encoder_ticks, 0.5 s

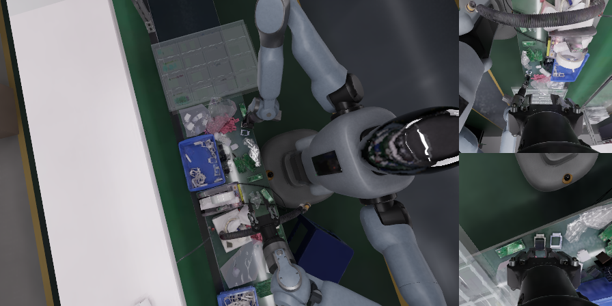R joints -108 -41 32 136 -23 -19 -36, 277 -300 25, 23 -10 -97, 39 92 -1, 22. L joints 80 41 -59 -115 90 -16 -52, 358 50 368, 0 -71 -70, 100 0 0, 45. Camera 436 -23 1200, -4 -13 -99, -96 27 0
815,1584,2416,3600,1783,1835,1640,22,2961,2510,1372,740,3067,1864,1460,45

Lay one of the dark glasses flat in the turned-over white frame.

801,1590,2417,3599,1774,1819,1647,17,2961,2510,1372,740,3067,1864,1460,45
